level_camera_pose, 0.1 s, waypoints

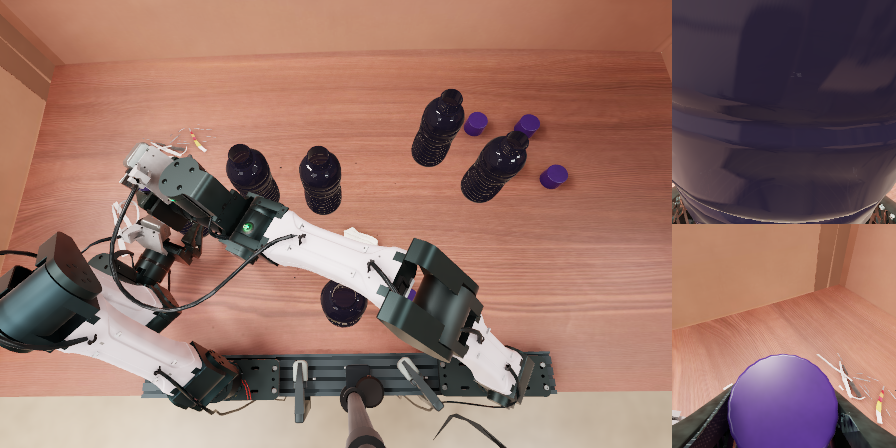R -316 553 256, -84 30 45, 47 0 88, 47. L -323 713 255, 35 14 93, 93 -2 -35, 75. Camera 787, -2 95 31, 100 2 0
R421638314416530545547500588047 L419678314535514593593498465075

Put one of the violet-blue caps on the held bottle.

R421640314417536543546500589041 L419678314535514592593498464069
